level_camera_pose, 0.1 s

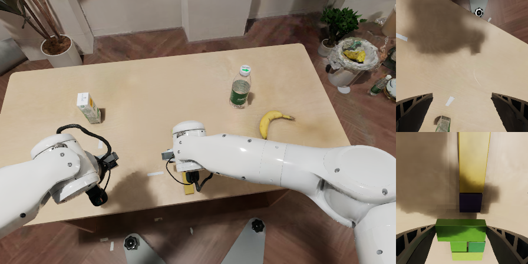R -29 729 320, -6 94 33, -99 0 -16, 55. L -269 640 224, -20 94 28, -82 0 -57, 70. Camera 772, 1 88 48, 100 -1 0
R493682330494594533401500484055 L433660306480594528418500443070

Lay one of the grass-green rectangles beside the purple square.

R491683330494594533401500484045
